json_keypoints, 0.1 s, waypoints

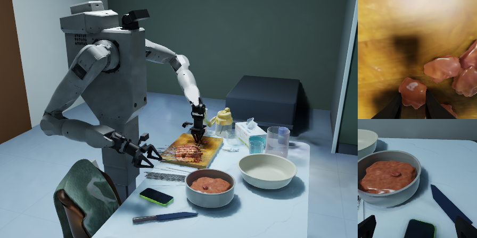R 381 -349 189, 94 -1 -34, -1 -100 2, 89. L 389 271 42, 0 -1 -100, 18 98 -1, 27. Camera 976 -1648 915, -33 88 -34, 94 35 0
{"right": {"points": [268.0, -347.8, 229.9, 381.4, -295.0, 188.3, 380.4, -403.9, 190.1]}, "left": {"points": [389.0, 272.0, 161.8, 393.0, 293.6, 41.5, 384.7, 247.8, 42.0]}}

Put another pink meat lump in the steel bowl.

{"right": {"points": [267.7, -348.0, 227.7, 381.0, -294.9, 186.2, 380.2, -403.8, 187.7]}, "left": {"points": [388.4, 271.1, 161.8, 391.6, 288.4, 41.7, 385.7, 253.3, 41.8]}}
